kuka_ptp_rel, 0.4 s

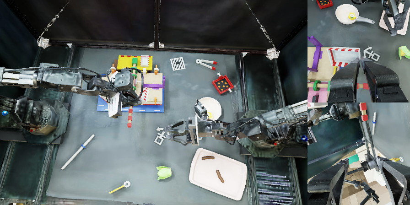R joints 14 -12 59 25 -36 88, -56 -62 187, 0 97 -25, -26 -24 -94, 48. L joints 6 -16 32 -7 23 2, 41 46 231, 2 -76 -65, -99 -11 10, 1. Camera -208 -18 899, 35 2 -94, 6 -100 0

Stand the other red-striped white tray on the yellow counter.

R: PTP_REL {A1 -1.45, A2 -2.27, A3 -2.10, A4 -1.14, A5 10.20, A6 -8.88}
R: GRIP(49.2)
L: PTP_REL {A1 5.70, A2 3.86, A3 -5.89, A4 2.74, A5 11.29, A6 5.38}
L: GRIP(0.0)
